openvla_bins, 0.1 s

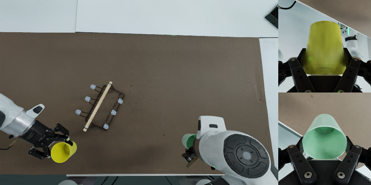R 218 202 586, 9 27 96, 76 -64 11, 77. L -303 236 611, 57 68 47, 72 -68 11, 71. Camera 865, 2 -14 -99

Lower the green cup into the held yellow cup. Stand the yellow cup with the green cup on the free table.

125 129 125 128 128 126 105 134 130 128 128 128 124 91
